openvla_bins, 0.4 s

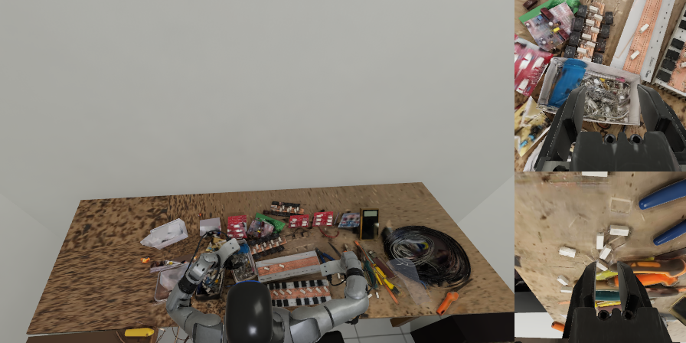R 385 451 1041, 19 66 72, -6 -73 68, 22. L -77 361 1000, 65 17 74, 52 61 -60, 54. Camera 1134, -2 -68 -74

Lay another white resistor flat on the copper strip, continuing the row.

129 128 128 128 128 128 70 128 128 128 128 128 128 167
